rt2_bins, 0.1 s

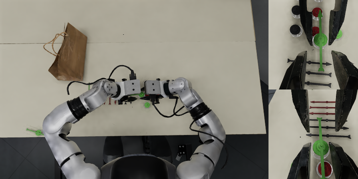R 274 -24 49, -8 81 -58, 100 8 -3, 23. L 276 6 66, 3 -60 -80, -100 -9 3, 33. Camera 149 7 860, 18 0 -98, -2 -100 0

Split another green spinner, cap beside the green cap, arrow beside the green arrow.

0 128 128 128 128 128 128 255 128 128 128 128 128 128 150
